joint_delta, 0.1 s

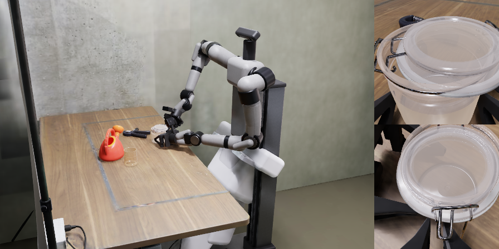R joints -32 92 -81 -113 49 -19 -4, 308 -285 45, 62 44 -65, 56 -82 -2, 12. L joints 15 7 -47 -100 -15 9 -20, 353 -243 30, 40 -89 -23, -91 -41 0, 77. Camera 940 1687 839, -33 -88 -34, -93 36 0

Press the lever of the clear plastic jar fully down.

R503492506511503507507499 L500500500500500500500493
